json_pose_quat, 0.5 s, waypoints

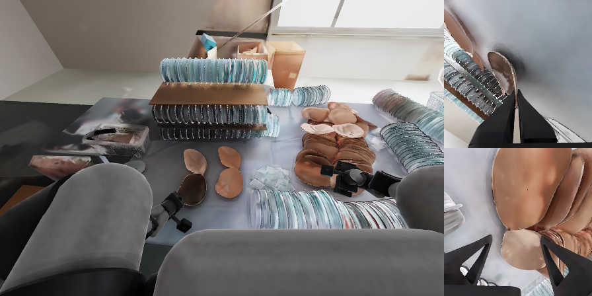R 479 -438 71, 46 -2 -89, 84 -32 44, 89. L 410 237 41, 74 -24 -63, -32 70 -64, 4. Base. Camera 62 60 699, 70 0 -71, 0 -100 0
{"right": {"position": [0.479, -0.438, 0.071], "rotation": [0.146, 0.790, 0.566, 0.186], "gripper": 0.089}, "left": {"position": [0.410, 0.237, 0.041], "rotation": [0.342, -0.290, 0.856, -0.258], "gripper": 0.004}, "base": [0.000, 0.000, 0.000]}

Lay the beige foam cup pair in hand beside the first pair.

{"right": {"position": [0.482, -0.436, 0.073], "rotation": [0.145, 0.788, 0.568, 0.188], "gripper": 0.090}, "left": {"position": [0.411, 0.237, 0.042], "rotation": [0.344, -0.288, 0.855, -0.260], "gripper": 0.000}}
